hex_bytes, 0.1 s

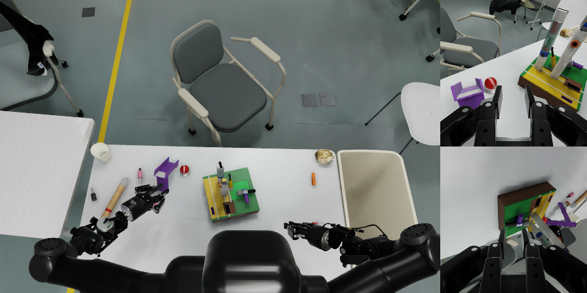R 255 1170 198, -57 72 40, -82 -49 -28, 24. L -226 1171 338, 65 42 64, 74 -13 -66, 33. Camera 1372, 0 91 41, 100 0 0

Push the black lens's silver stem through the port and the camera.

800800800800800800BAD79A77F7B98847DE7B29B8
